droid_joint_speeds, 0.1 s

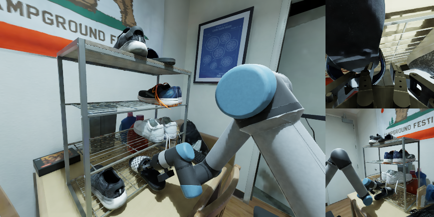R joints -197 -53 119 -206 -70 180, 692 12 92, 79 11 -60, 3 97 22, 32. Camera 260 416 515, 62 -77 -16, -77 -63 6

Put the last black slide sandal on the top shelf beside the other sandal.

[0.04, 0.12, -0.16, 0.03, -0.03, 0.03, 0.62]
